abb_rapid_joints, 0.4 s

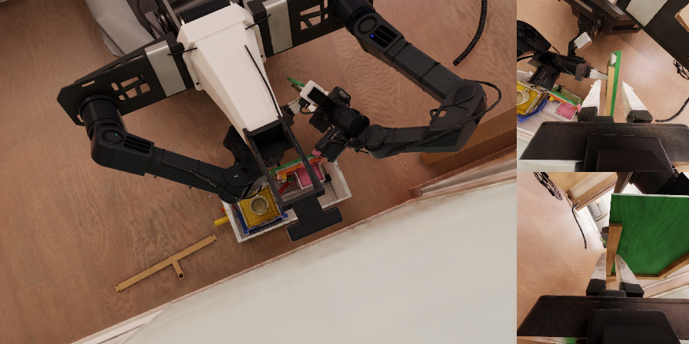R joints 53 155 -66 -79 49 -132, 25 168 233, -21 97 13, 48 -1 88, 14. L joints -67 79 -44 38 16 85, 71 167 372, -66 -12 -74, -42 88 24, 31. Camera 328 -115 1494, -13 6 -99, 42 91 0
T_ROB_R: MoveAbsJ [53.3,154.5,-66.4,-78.7,49.1,-132.0], vmax, fine, tool0;
T_ROB_R: g_MoveTo 13.7;
T_ROB_L: MoveAbsJ [-66.7,78.7,-44.1,38.3,16.2,85.0], vmax, fine, tool0;
T_ROB_L: g_MoveTo 30.8;

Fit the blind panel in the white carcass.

T_ROB_R: g_MoveTo 0.0;
T_ROB_L: MoveAbsJ [-65.2,80.1,-41.6,34.3,15.8,86.0], vmax, fine, tool0;
T_ROB_L: g_MoveTo 31.1;
